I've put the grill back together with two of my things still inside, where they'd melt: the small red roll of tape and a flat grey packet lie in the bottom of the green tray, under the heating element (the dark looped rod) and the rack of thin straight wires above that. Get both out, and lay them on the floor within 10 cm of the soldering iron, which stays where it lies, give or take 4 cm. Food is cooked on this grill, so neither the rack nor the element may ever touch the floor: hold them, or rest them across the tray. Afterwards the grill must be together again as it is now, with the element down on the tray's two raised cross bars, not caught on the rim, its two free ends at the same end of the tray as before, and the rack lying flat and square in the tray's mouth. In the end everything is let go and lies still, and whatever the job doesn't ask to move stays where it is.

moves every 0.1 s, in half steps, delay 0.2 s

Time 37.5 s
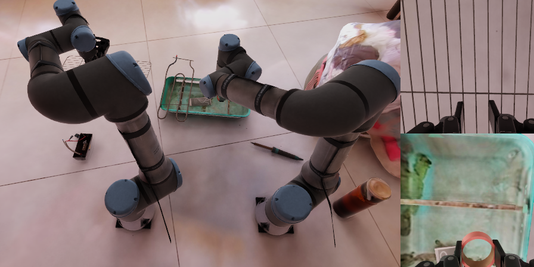C561 R534719420500600500502500400039 L390700439500600500491500400031

R613496349500420500490
R615500345500416500490
R617502343500416500490
R617504343500416500490
R619504340500416498490
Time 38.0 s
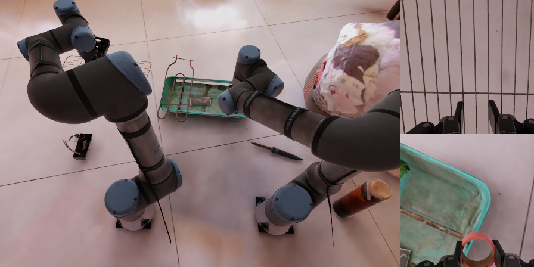C561 R550717399500600500542500409039 L390700439500600500491500400031

R615506345500416498490
R613506349500418498490
R604518359500424500490
R596528370500430500490
R583550387500440500490
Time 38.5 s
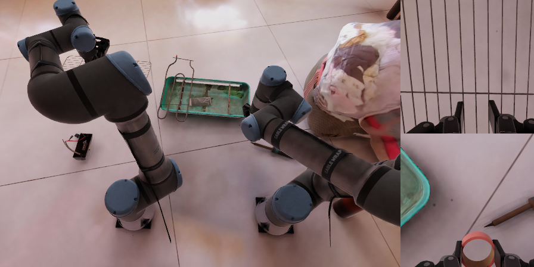C561 R567717376500600501576500435039 L390700439500600500491500400031

R574570401500448500490
R559598420498458500490
R546622437498466500490
R531626456498476500490
R520620471500484500490
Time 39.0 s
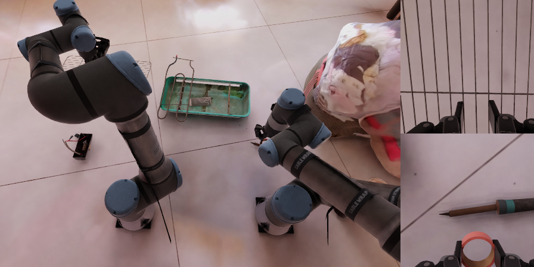C561 R578726361500600501591501459039 L390700439500600500491500400031

R513598481500492498490
R509578487
R506552492
R504532496
R502518498
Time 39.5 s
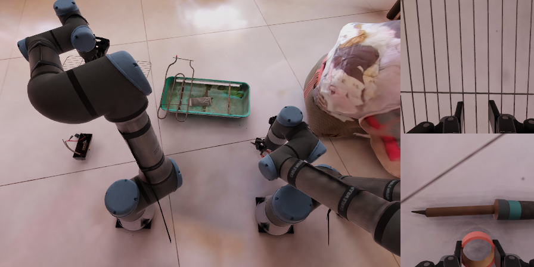C561 R581742357500600501594500465039 L390700439500600500491500400031

R502510498
R502506498
R502504498
hold
hold
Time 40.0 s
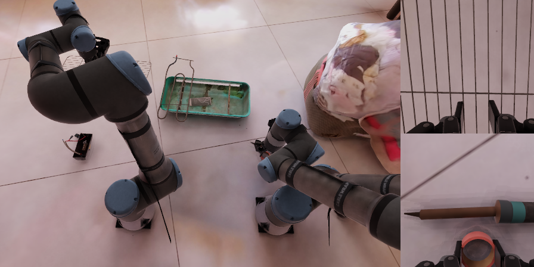C561 R581744357500600501594500465039 L390700439500600500491500400031

hold
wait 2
R500498500500500502525
R500498500500500502525
R500498500500500502525
R498498500500500500525
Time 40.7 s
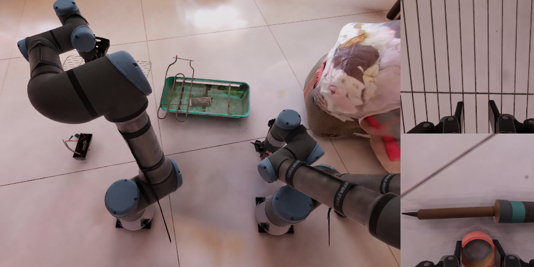C561 R581744357500600500594500465039 L390700439500600500491500400031

R498498500500500500520
R498498502500500500505
R498482500
R498466502
R498426502
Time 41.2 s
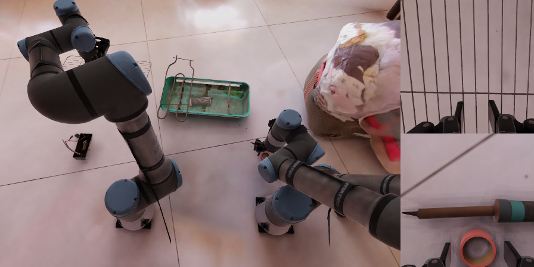C561 R581744357500600500594500465064 L390700439500600500491500400031

R498390502
R489370513500504500500
R481358521500508500500
R462372540500518500500
R445390557500526500500
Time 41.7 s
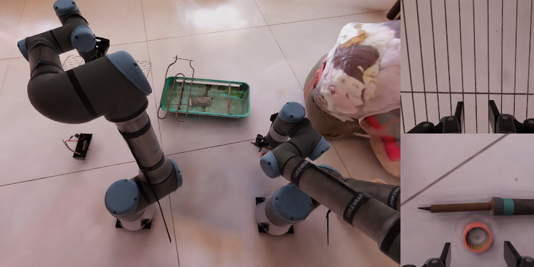C561 R580730358500600500593500464064 L390700439500600500491500400031

R423422581500536500500
R404448600500544500500
R387472619500550500500
R374488636500556500500
R365496645500560500500
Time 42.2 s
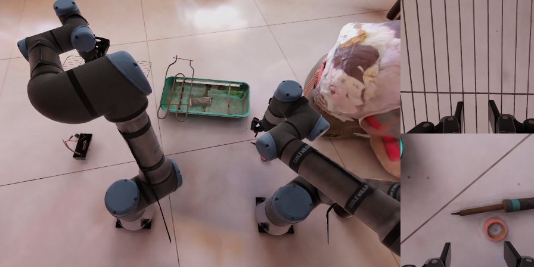C561 R570716369500600500586501449064 L390700439500600500491500400031

R361502651500562500500
R357504653500564500500
R357506653500564500500
R355508653500564500500
R355508653500564500500
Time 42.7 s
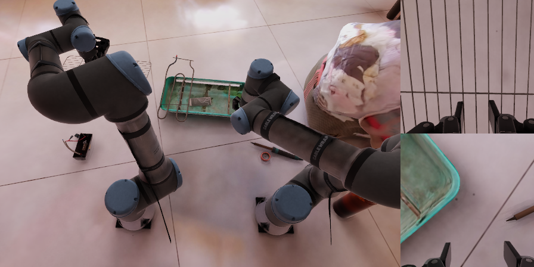C561 R550715391500600500566501425064 L390700439500600500491500400031

R357508653500564500500
R357508653500564500500
R359508651500564500500
R361508649498562500500
R374520634498556498500
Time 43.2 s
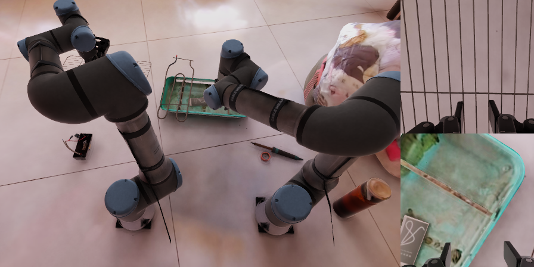C561 R528716414499600501538501407064 L390700439500600500491500400031

R387534621500550498500
R412564594500540500500
R434590570500530500500
R459592545500518500500
R476588526500510500500
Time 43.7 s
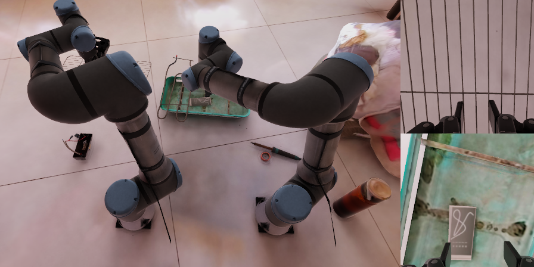C561 R511721432500600500512500401064 L390700439500600500491500400031

R487564513
R492542506
R498526500
R500516498
R500510498
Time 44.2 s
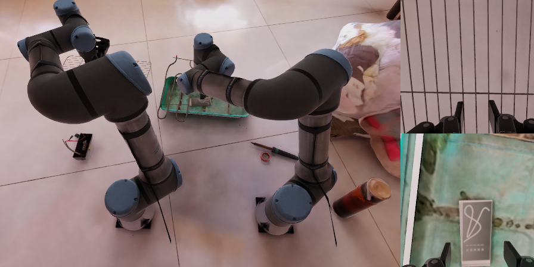C561 R508730435500600501508501400064 L390700439500600500491500400031

R500508498
R500506498
R500504498
hold
hold
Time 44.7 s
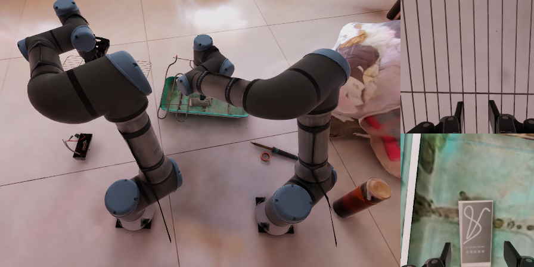C561 R508731435500600500507500400064 L390700439500600500491500400031

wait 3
R500518500
R498538500
R498560500
R498576500
R498570500
R500560500
